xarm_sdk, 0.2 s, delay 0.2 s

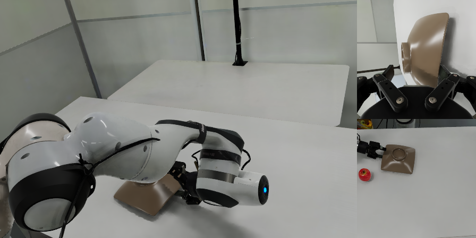R 534 -53 65, 0 94 -34, 0 -34 -94, 89. Camera 49 -609 744, 62 58 -52, 59 -79 -18
arm.set_servo_cartesian([534.5, -52.8, 65.5, -109.6, 0.2, 0.0])
arm.set_gripper_position(850)

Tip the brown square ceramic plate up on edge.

arm.set_servo_cartesian([534.9, -44.1, 112.4, -92.1, 0.0, 0.8])
